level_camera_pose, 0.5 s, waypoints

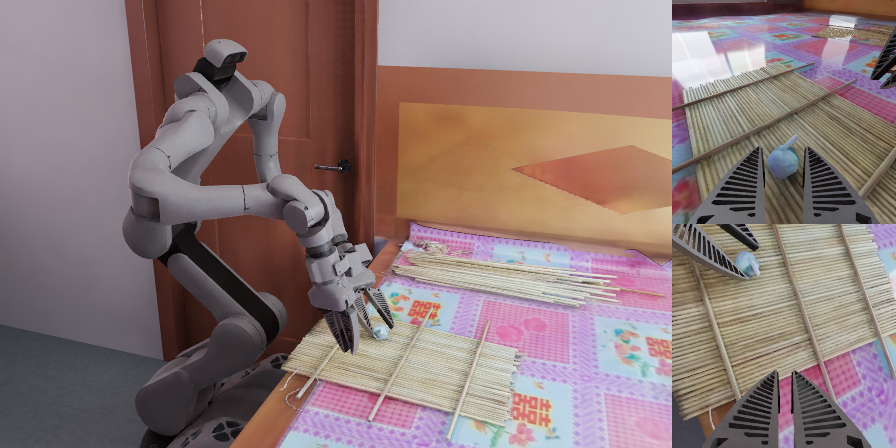R 30 745 1238, 26 97 1, 74 -19 -65, 16. L 112 797 1422, 42 61 -67, -85 0 -53, 53. Base. Camera 847, 0 34 94, 100 0 0
R508686560526597501574481435016 L528699606542561433415500447053 B500500500

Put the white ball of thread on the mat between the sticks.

R507686560526597500574480436017 L527694606542561432415500448056
